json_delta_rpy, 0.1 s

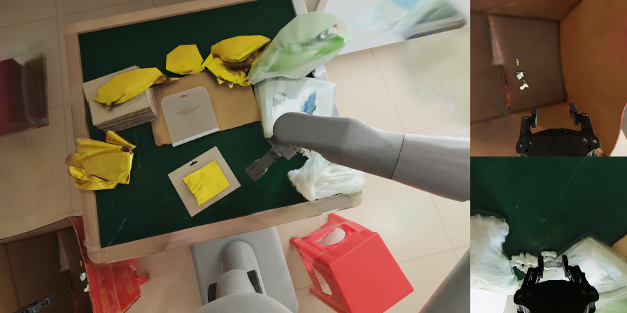R 405 -268 57, 12 -22 -97, 86 51 -1, 32. L 123 583 15, 13 -15 -98, 11 -98 16, 57. Camera 284 -70 703, 19 -4 -98, -24 -97 -1

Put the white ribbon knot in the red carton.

{"right": {"position": {"x": 0.2, "y": 2.1, "z": 5.5}, "grip": 0.00}, "left": {"position": {"x": 2.0, "y": -3.5, "z": 10.9}, "rotation": {"roll": -1.2, "pitch": -0.2, "yaw": 0.0}, "grip": 0.82}}
